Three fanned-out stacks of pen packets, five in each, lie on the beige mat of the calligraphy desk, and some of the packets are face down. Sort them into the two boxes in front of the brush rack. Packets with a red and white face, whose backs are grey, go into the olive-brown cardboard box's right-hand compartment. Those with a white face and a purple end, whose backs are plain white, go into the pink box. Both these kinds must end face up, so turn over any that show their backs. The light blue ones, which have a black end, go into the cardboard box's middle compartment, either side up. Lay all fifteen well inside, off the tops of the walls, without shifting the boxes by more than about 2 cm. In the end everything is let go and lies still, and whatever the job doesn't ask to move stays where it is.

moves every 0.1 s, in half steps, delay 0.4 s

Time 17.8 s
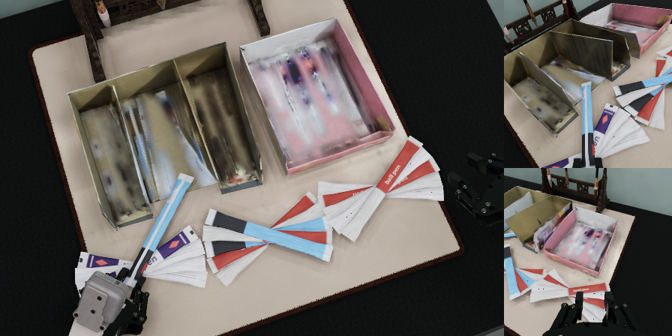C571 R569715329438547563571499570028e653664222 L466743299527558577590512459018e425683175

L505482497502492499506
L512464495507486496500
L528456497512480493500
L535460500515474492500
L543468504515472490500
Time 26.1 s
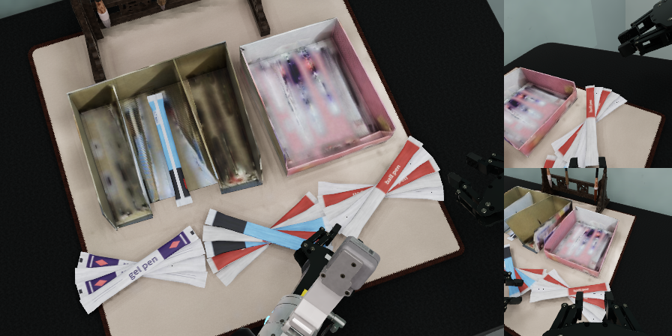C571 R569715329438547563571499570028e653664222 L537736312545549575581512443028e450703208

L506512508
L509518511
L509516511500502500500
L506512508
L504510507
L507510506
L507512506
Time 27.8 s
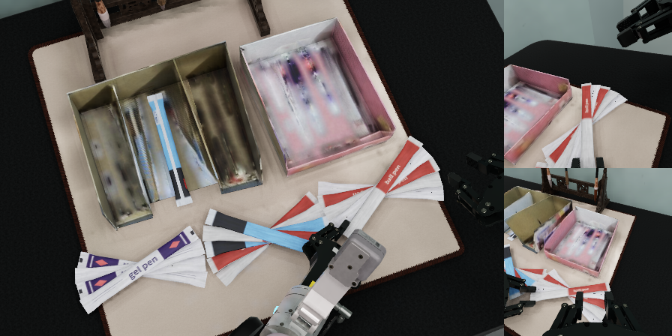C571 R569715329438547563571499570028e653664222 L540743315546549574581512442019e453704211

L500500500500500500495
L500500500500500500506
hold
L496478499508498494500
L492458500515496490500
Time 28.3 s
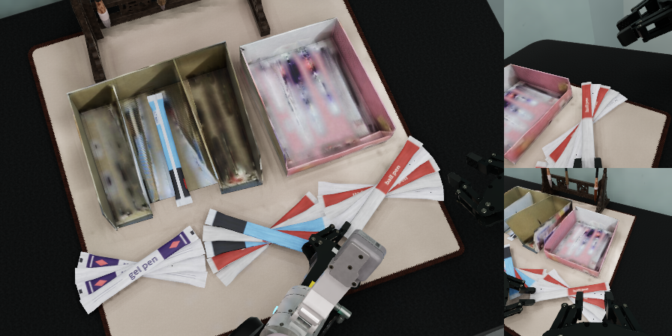C571 R569715329438547563571499570028e653664222 L540743315545549574581513442017e453704211

L473450501518488486500
L457448505519478485500
L446460506514470487500
L444472507511468491500
L442480513508466492500
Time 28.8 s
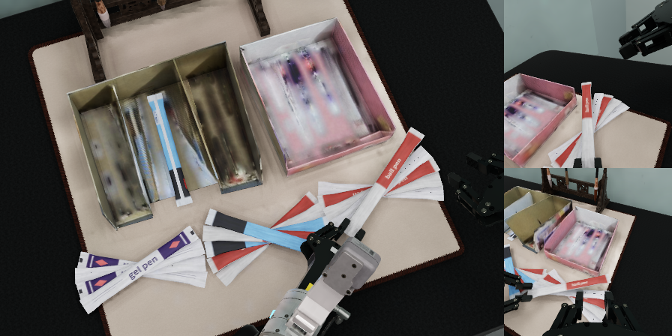C571 R569715329438547563571499570028e653664222 L538736316545539580584513447017e452704207

L444486515504464493500
L445488518502464492500
L445492520500464492500
L445498524498466491500
L454500522498470493500
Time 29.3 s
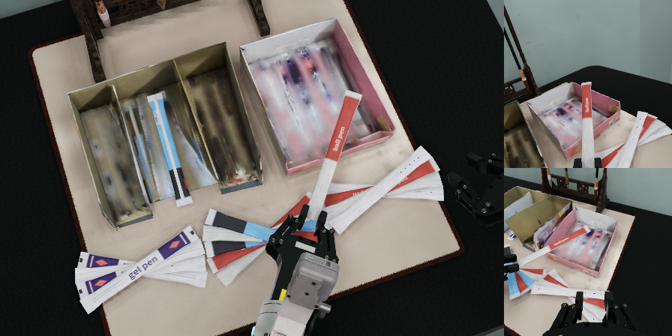C571 R569715329438547563571499570028e653664222 L522728319521527594596510476017e455706199

L464502517499478496500
L473502513499482496500
L474502511497484495500
L478502511497486495500
L481504509499488498500
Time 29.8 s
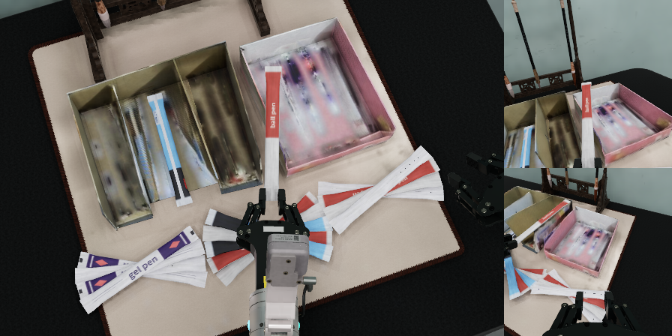C571 R569715329438547563571499570028e653664222 L510727325496527596600505503017e464708198

L486504506499492498500
L486502506499492498500
L486502506499492498500
L488502507499492498500
L486502506499492498500e496500513
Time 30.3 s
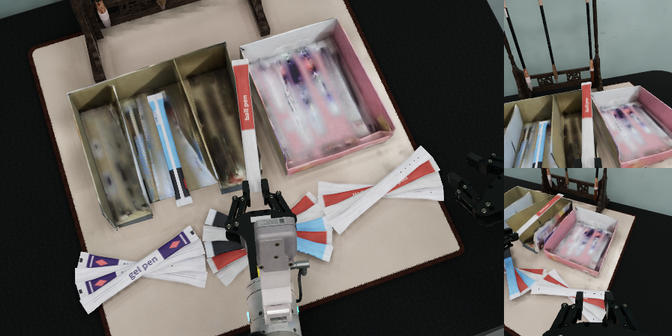C571 R569715329438547563571499570028e653664222 L505727327487528595599502513017e468709199

L493502504e492498512
L497498503
hold
hold
hold
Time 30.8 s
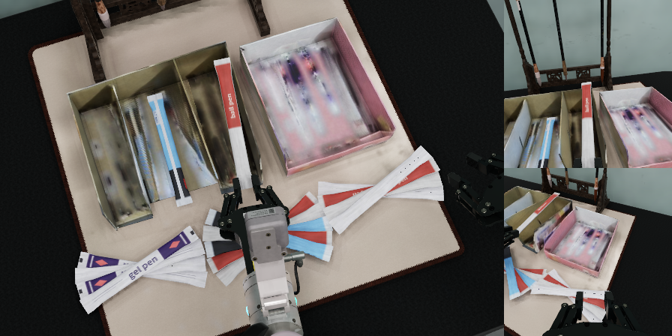C571 R569715329438547563571499570028e653664222 L502727329481530594598500520017e470709201

hold
L499506502496498499500
L499512502494498498500
L495534511485492496500
L491550516479488494500
L495544517481490495500e517496536
L497524510490494497500e496496528
L497514512496498499500
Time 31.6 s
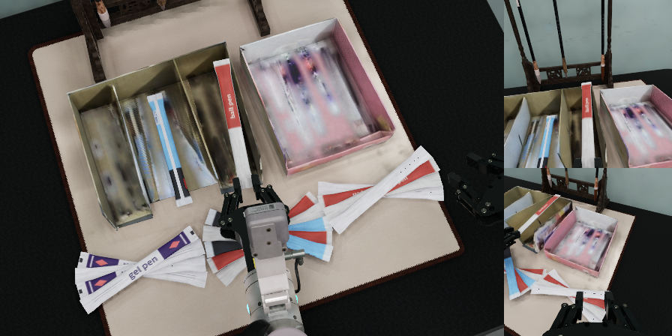C571 R569715329438547563571499570028e653664222 L502730329480534592598500521017e470709202

L497522510492498498500
L495524509492496498500
L495516509494496498500
L496514507e487496523
L496512505496498499500e481494524
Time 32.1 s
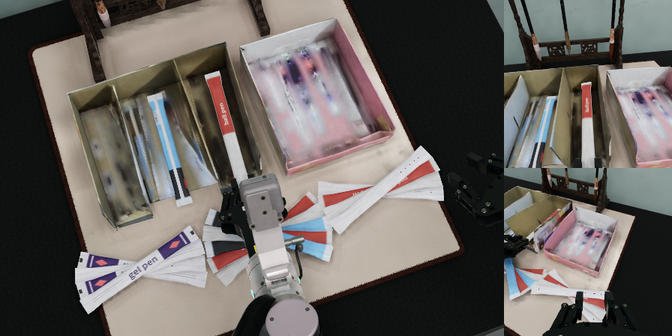C571 R569715329438547563571499570028e653664222 L501739332476545586596500527017e473708208

L496512505
L499508504
L501508502
L501506502498498499500
L501504502498498499514e487496517
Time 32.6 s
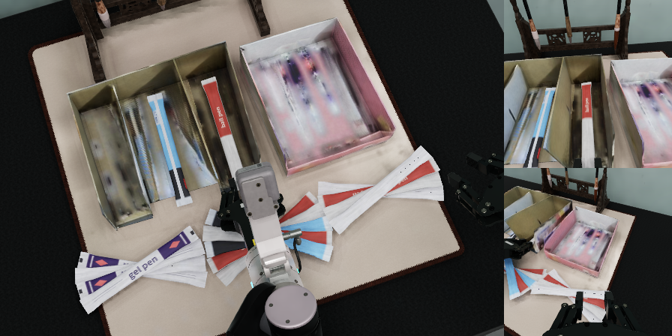C571 R569715329438547563571499570028e653664222 L500744334474550583595500530017e472707213

L501502502500500500511e481494517
L497498503501502502507
hold
hold
hold
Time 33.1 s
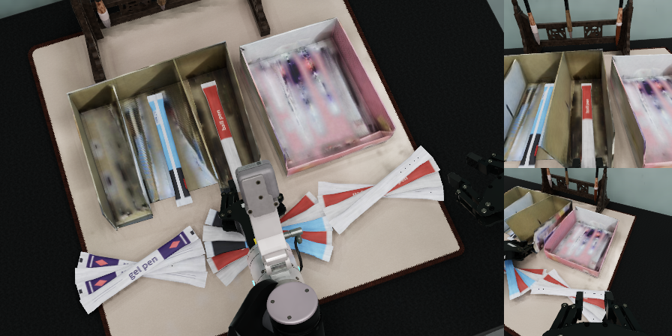C571 R569715329438547563571499570028e653664222 L500745334474550582595500530027e471707214

hold
L506488487499508502500
L511476476501518504500
L520472464501528504500
L525472455499534504500
L530476459498536506500
L533482464498534506500
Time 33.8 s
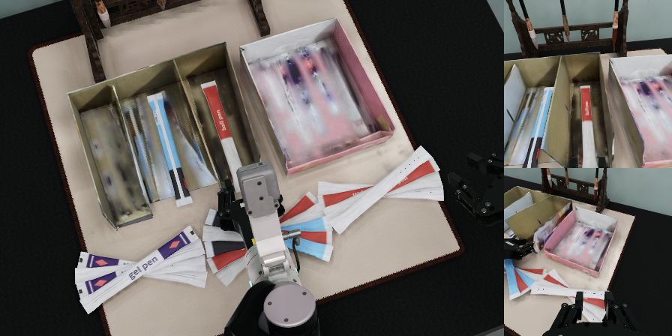C571 R569715329438547563571499570028e653664222 L501743332478550584597502524028e466706213

L537488471498534506500
L538492475498536506500
L538498482496536505500
L539500486496534505500
L540502491496534505500
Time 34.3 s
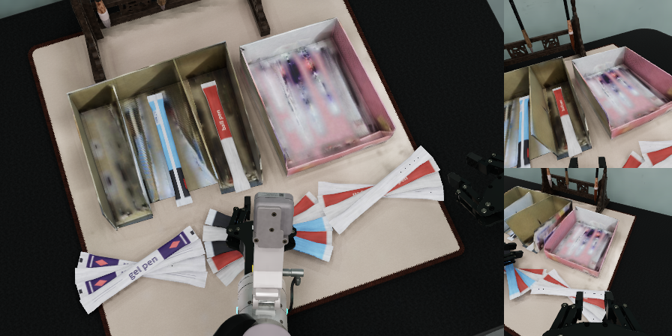C571 R569715329438547563571499570028e653664222 L509738323501551586600506496028e454705209

L542504491496536507500
L537504494496534507500
L534504497496532507500
L516502500498518506500
L513500499498518506500
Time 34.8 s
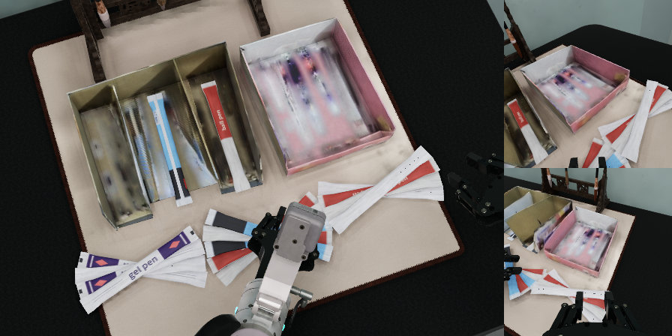C571 R569715329438547563571499570028e653664222 L521738318527554580592509463028e445700213

L521502493496524505500
L516500500496520505500
L513500499496516505500
L513496499498516506500
L513496497499516504500
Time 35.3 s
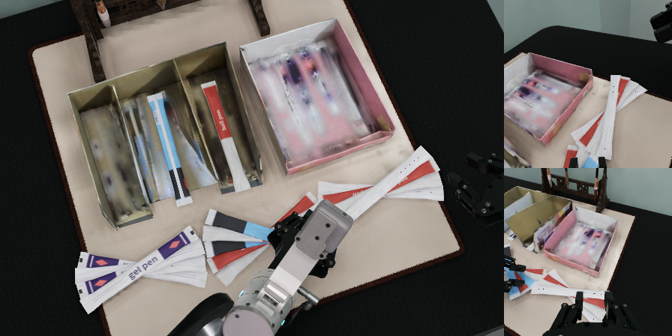C571 R569715329438547563571499570028e653664222 L529738317544559568579511440028e440695221

L509498498497512503500
L508498500497510503500
L511496499499512504500
L506498500499508502500
hold
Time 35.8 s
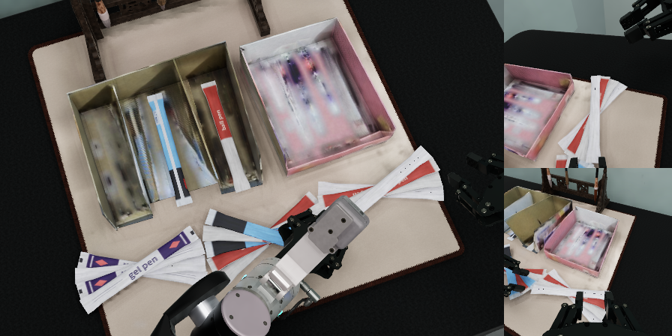C571 R569715329438547563571499570028e653664222 L532738316551562560569512429028e438690227

hold
hold
hold
hold
hold
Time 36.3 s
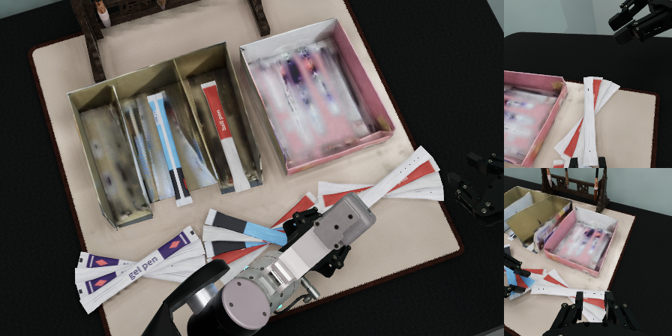C571 R569715329438547563571499570028e653664222 L534738316553563556565512425028e438689230

L502502501
L503506503
L507516506
L510520509
L510520507
L507514504
L505512504
L505514504
L506516502
L502514501
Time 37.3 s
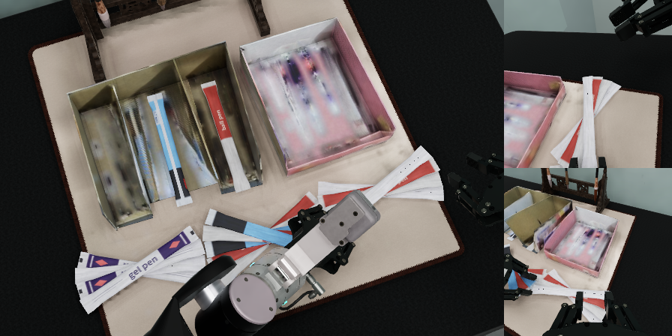C571 R569715329438547563571499570028e653664222 L536741318553563557565513425028e440689231

L502512499
L501508498500502500495
L501506496500502500495
L498504499500500500492
L498502501500498500492
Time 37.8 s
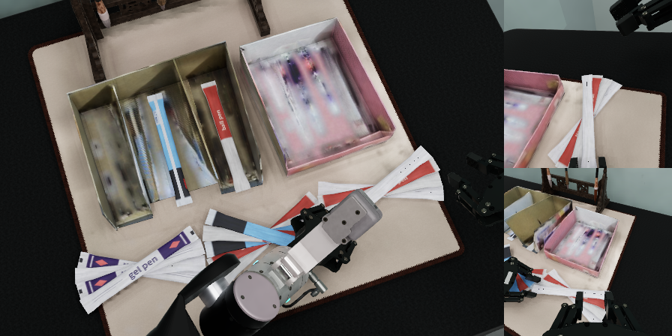C571 R569715329438547563571499570028e653664222 L537743319553563557565513425028e441690232

L498502501500500500492
L498502499500500500492
L498502499499500502492
L498502499500500500495
L500500500500500500495
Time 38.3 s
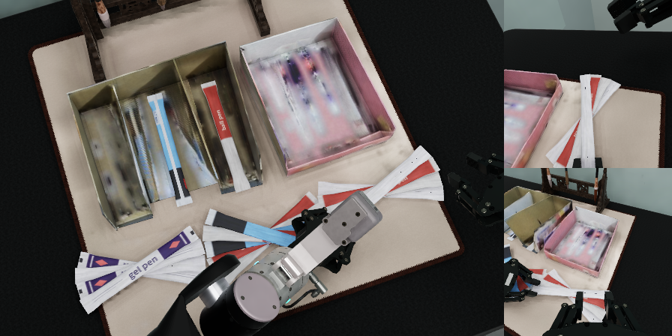C571 R569715329438547563571499570028e653664222 L537744318554563556564512424018e441690232

L500500500500500500506
hold
hold
hold
L500496500498498491500
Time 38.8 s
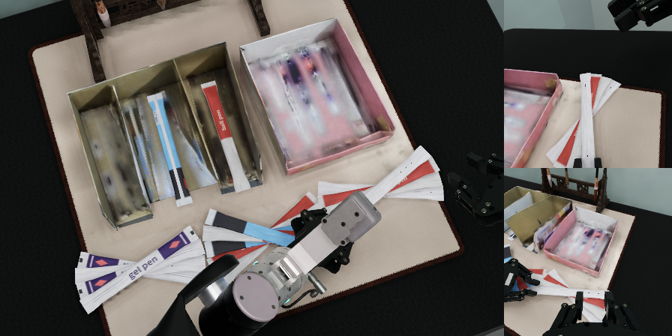C571 R569715329438547563571499570028e653664222 L537744318553563556564512425017e441690232

L500494500495494482500
L493494502493492475500
L493490502490490468500
L490490506491488466500
L490490506491490466500
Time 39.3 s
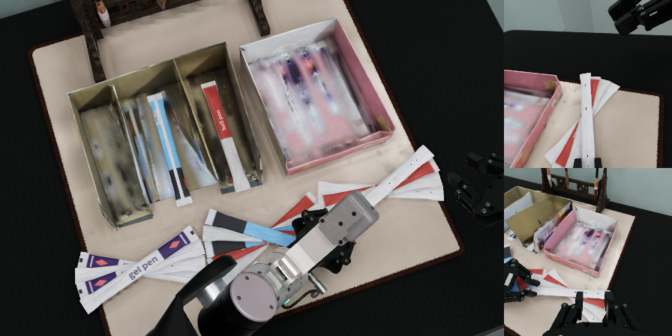C571 R569715329438547563571499570028e653664222 L537744318556561556566509425017e441690231

L491492504491490466500
L490490506491490466500
L490488506491490466500
L488488507490488468500
R491498502493502509507 L490488507490488468500
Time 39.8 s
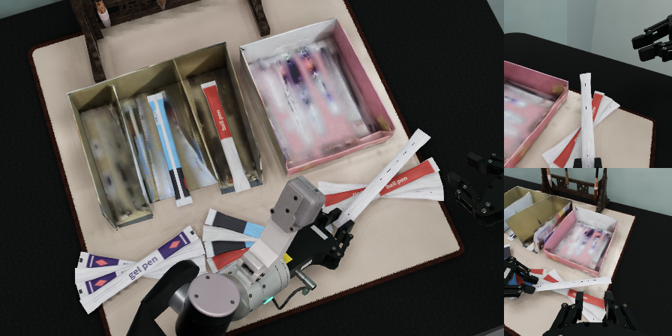C571 R569715329438547563571499570028e653664222 L537740319569545557570480431017e439693223

R482496505489502518507 L490486507491490466500
R473494509487504525500 L491482510491490466500
R465492513485506531500 L490482512491490466500
R461492514482504534500 L490478512491490466500
R461490514482504534500 L490478514491490466500
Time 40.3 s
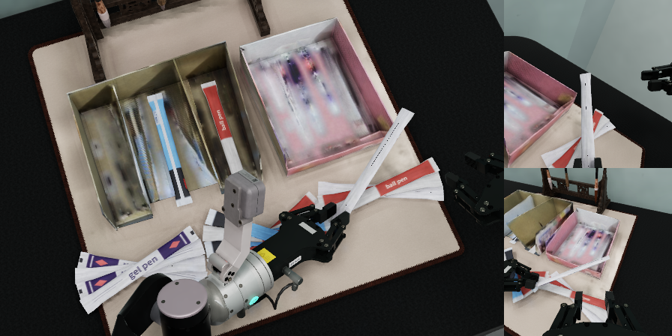C571 R568715329437546562572505570032e653665223 L535736320575529560566456439017e440696218

R463490514483506532500 L489474516491490466500
R461490514483504532500 L489474516491490466500
R461490514484504533500 L489470518493490467500
R461490514484506533500 L488470520491488466500
R459492513482506534500 L486466521491488464500
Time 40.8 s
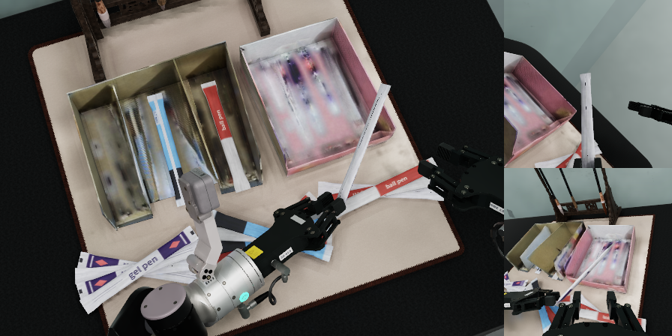C571 R558712332427534559568540562034e649674227 L533729323576509565551430450017e444700214

R457492513482504534500 L488466520491490464500
R456490515482504534500 L486466519491490466500
R458490515482504534500 L486466519493490467500
R461490514483506532500 L489468518492492469500
R464492511484504527500 L490474514492492471500
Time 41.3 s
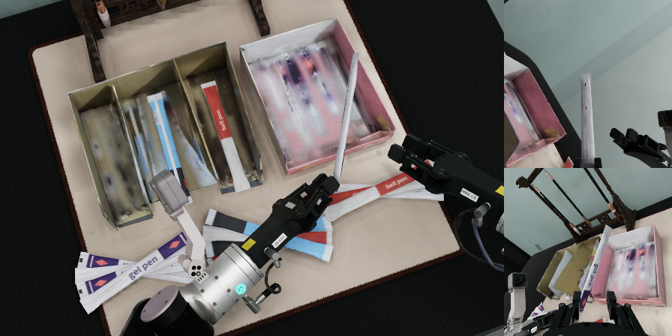C571 R547710335421520558554568550034e642685229 L530720328569491571529413460017e450703212

R473494507490502520500 L493478510496494478500
R479496507491502516500 L493486509496496484500
R481496507492502514500 L493486509496496486500
R482496505494502513500 L494488507496496486500
R484498504494502513500 L497490503497496487500
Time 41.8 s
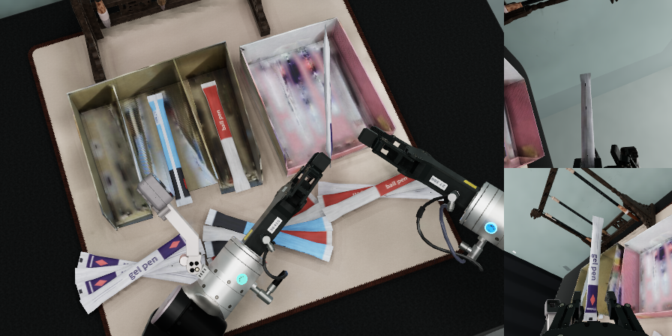C571 R539708338419508559536585538034e633694230 L528713332561479577509406467017e456705211

R489498503495502509500 L497492503498498491500
R490496506496502507500 L497494503498496491500
R488496507495502509500 L495492505496496491500
R488498505495502509500 L497494503496498491500
R495500503 L497494503
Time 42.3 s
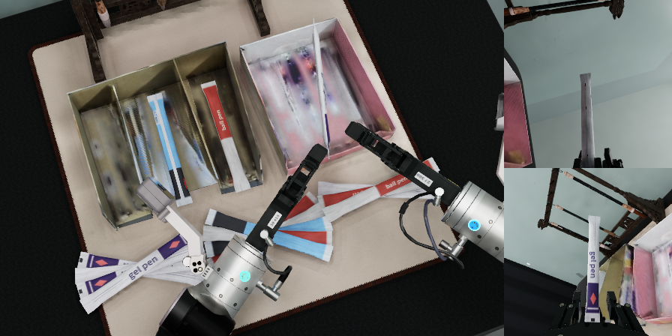C571 R535707339420502560526591532034e628698230 L527710333555474579498405470017e459706210

L498496501
hold
hold
hold
R490500506
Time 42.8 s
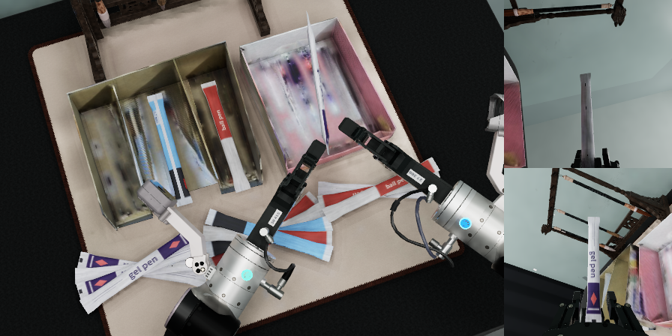C571 R533707340421499561521593529034e626700230 L526708334553473581494404472017e460706210

R482500512
R487500509
R490500507500502500500
R488502507
R484500506
R487500509500502500500
R490500506
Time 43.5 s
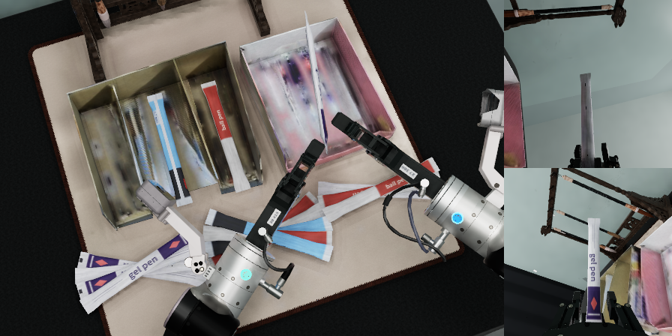C571 R530707342421499562521593529034e624701232 L526708334552473581493404472017e460706209

R491502504
R489504503500502500500
R491502502500502500495
R496500499500500500495
R500500500501500498492
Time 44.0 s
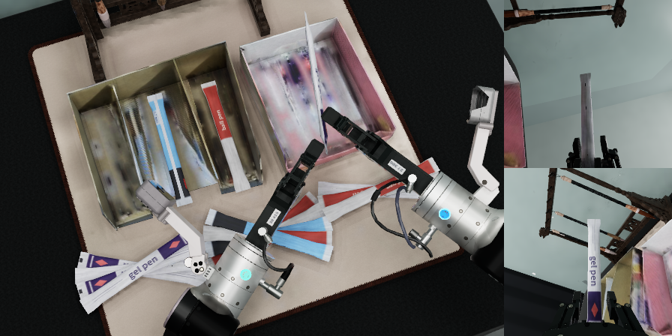C571 R527707343422499562521594528034e621703233 L526708334552473581493404472017e460706209

R500500500501500498492
R498498499502500501492
R500498500502500501492
R500500500500500500492
R500502500500500500492
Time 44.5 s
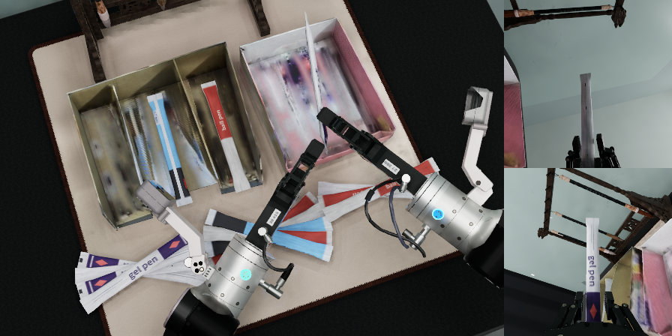C571 R526707344422499563522594528027e620703233 L526708334552473581493404472017e460706209

R500500500500500500492
R500500500500500500495
R500500500500500500495 L500500500500500500514
R500500500500500500506 L500500500500500500512
L500500500500500500507
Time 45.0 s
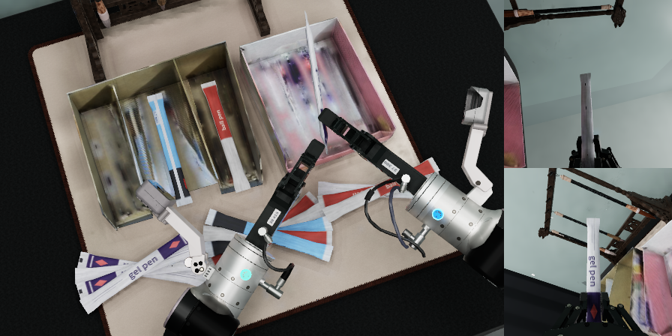C571 R526707344422499563521593528017e620703233 L526708334552472581493404472017e460706209

hold
hold
hold
L495502496504502509500
L488504490505504518500
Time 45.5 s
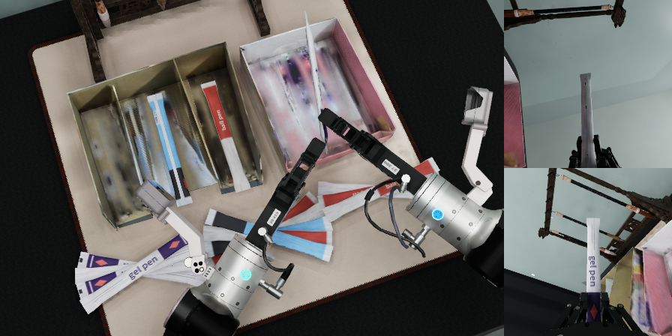C571 R526707344422499563521593528017e620703234 L526708334552472581493404472028e459706209

R501506502503500490500 L477506485509506527500
R503510505505498483500 L474506482511508534500
R504512509510494474500 L468506481511508536500
R503516511511494468500 L469504479511508536500
R505518512510494465500 L465504478512508537500
R503518511510492465500 L463504475512508537500
R504516514512494466500 L460504474511508536500
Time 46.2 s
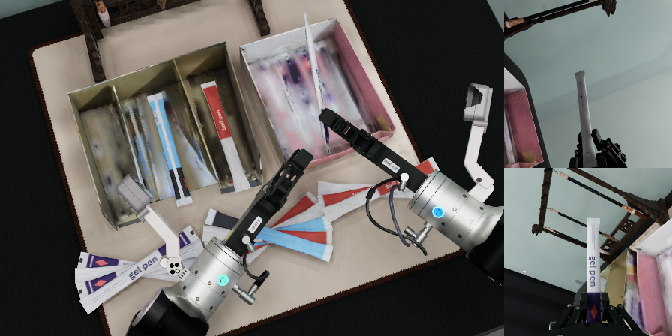C571 R527709345422506562532589532017e622702236 L520711330562481576515408464028e450703208

R505518512511494468500 L458504472511508536500
R504518509509492467500 L452504470511508536500
R504520514510494465500 L449504467511508534500
R504518514512494466500 L444502463511508534500
R503518511511494468500 L440502462511508534500
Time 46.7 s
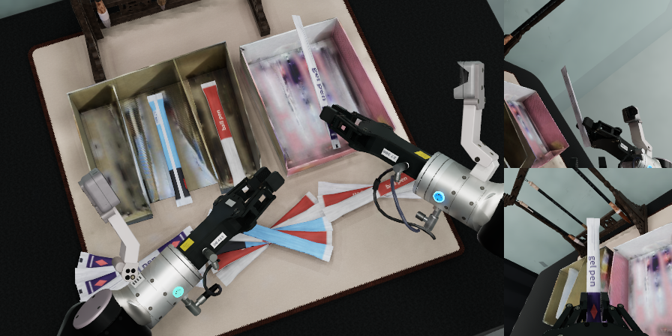C571 R528715348424525560556572542017e626698244 L510712323571496570542422454028e435696204

R502508507505496481500 L460498478506504523500
R500508506505496483500 L460498478505502520500
R504514509507494475500 L451498467509506526500
R502512509506496479500 L450500469508504523500
R504512509507498481500 L450502469507504521500
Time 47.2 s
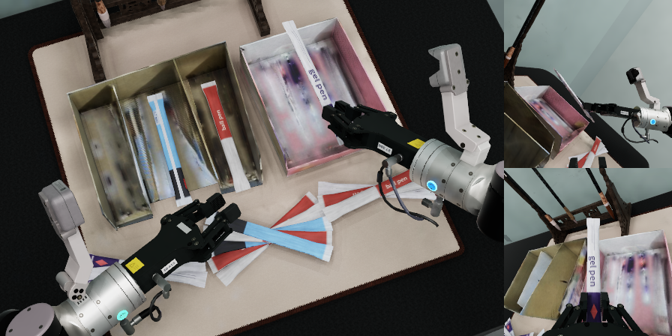C571 R530720351430540559570552549017e628695250 L498714315574510566557439445028e424687198

R504518507507496477500 L444502463506506523500
R506518508507496477500 L438502464506504524500
R505512512507496477500 L440500462508504523500
R506516510507496477500 L441500460508506523500
R503514511508496477500 L439502460506504524500
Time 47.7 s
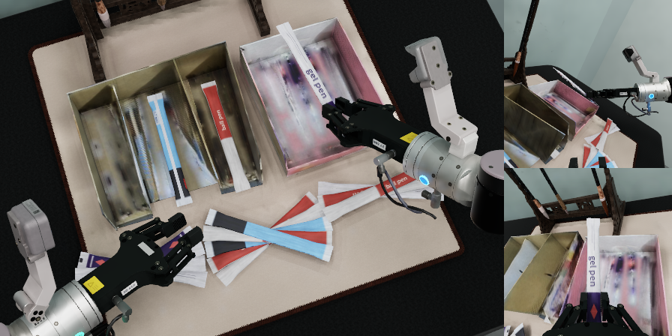C571 R530724353437550559577533554017e628693256 L484714307574522564566457439028e415675191

R503510505504498487500 L463500475504502516500
R503508505503498488500 L463502475504504516500
R504512507505496483500 L452502466507506521500
R502512507505496483500 L443502465506504523500
R503506505503498490500 L467502478503502513500
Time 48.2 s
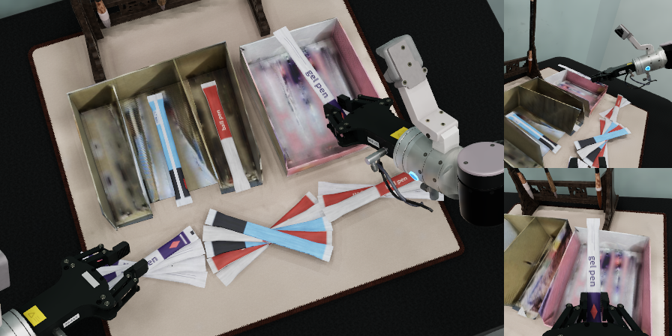C571 R531727356445557561580515558017e627692261 L470714298570533563571474434028e410662183

R501506502502500494500 L474502482503502511500
R501506502502500492500 L472500480504504514500
R500506500500498492500 L472502482503502513500
R499504502 L479502486501502511500
R501504502501500496500 L483502487502502509500
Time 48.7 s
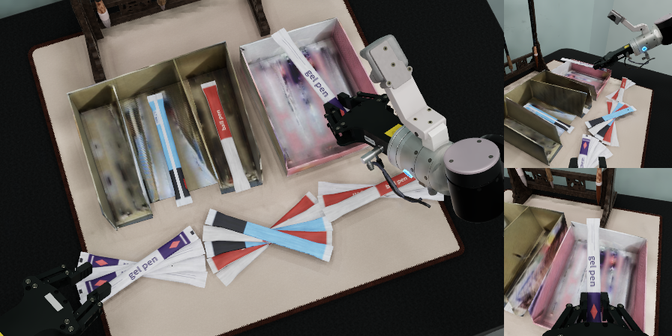C571 R532729357450561562580505560017e626691263 L460714292568539562571486431028e407652179

L490500493
L491502493501502504500
L490502491502502507500
L488502490502500507500
L488502490500502506500
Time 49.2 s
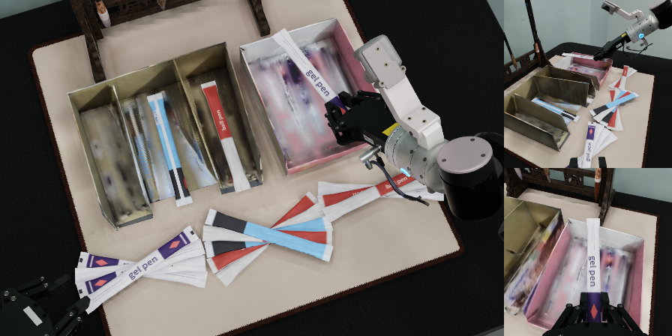C571 R533730358453562562580500560017e625691264 L455714288565544562571495430028e407645177

L490504491
L495502496
L496502499
hold
hold
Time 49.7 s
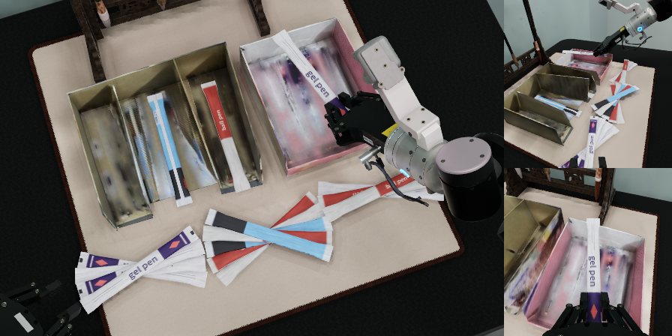C571 R532730358453563562580500560017e625691264 L452714286563547562570499429028e407642176

hold
R500502500
R500530500495500496500
R499550502490500493500
R498552499490500493500
R498528501495500496500
R498524499
R499526502499500498500
R500528500
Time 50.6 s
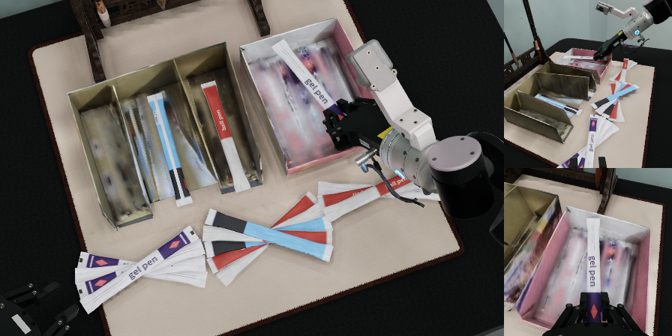C571 R532738358456567559580500560017e623692265 L452714286563547562570499429028e407642176

R498520499498500499500
R500516500
R500514500
R500516500
R500512500
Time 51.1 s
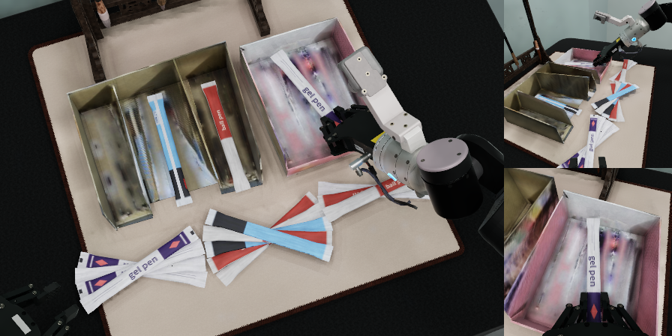C571 R532743358457569558580499560017e621693266 L452714286563547562570499429028e407642176

R501512498
R501510498
R499508498498500499514
R498506499498500499511
R500502500498500499507
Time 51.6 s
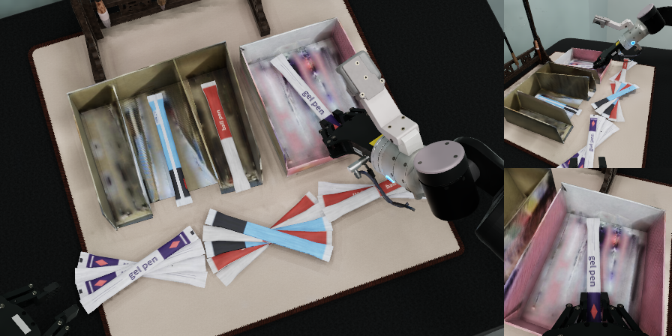C571 R532746358457569558580499560017e620694266 L452714286563547562570499429028e407642176

hold
hold
hold
R505478491503492503500
R510458480505486504500
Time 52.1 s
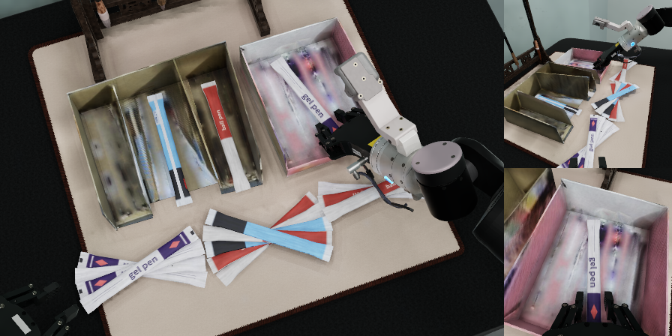C571 R532748358457570557580500560028e621693266 L452714286563547562570499429028e407642176

R516450459509478505500
R513448439511472505500
R512470429512474503500
R506486427511476505500
R505498439505480504500
R505506439506480502500
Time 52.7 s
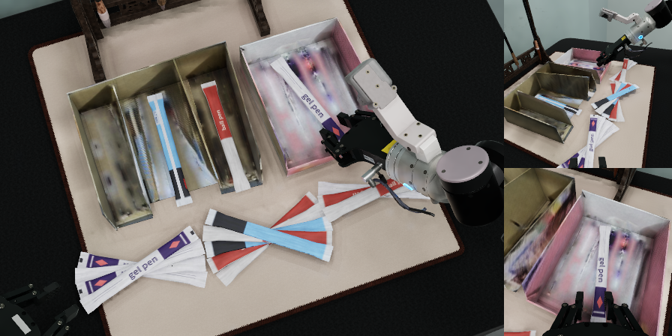C571 R533738350446565553569499572028e630687263 L452714286563547562570499429028e407642176

R501506432508478502500
R503512432506480502500
R503512432506482502500
R502514428505480504500
R499514429505480504500
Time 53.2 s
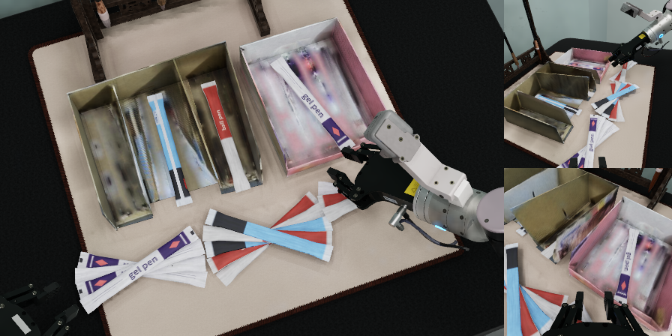C571 R533735334433558547554495584028e641678257 L452714286563547562570499429028e407642176

R502512442504484501500
R501506452504486501500
R503504461504488501500
R501506467502490501500
R501504473502492501500
